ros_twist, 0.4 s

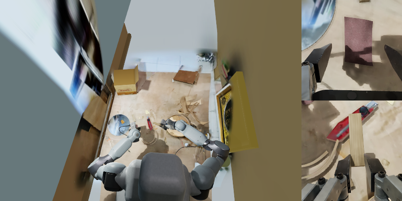R 446 -33 99, 19 54 -82, 95 -33 0, 19. L 398 218 72, 38 12 -92, 31 -95 0, 74. Camera 62 46 1572, 40 2 -92, 8 -100 1

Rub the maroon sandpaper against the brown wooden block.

right_twist: {linear: {x: 0.000, y: -0.001, z: 0.000}, angular: {x: 0.00, y: 0.00, z: 0.01}}
right_gripper: {position: 0.000}
left_twist: {linear: {x: -0.010, y: -0.008, z: -0.025}, angular: {x: 0.00, y: 0.00, z: 0.00}}
left_gripper: {position: 0.075}
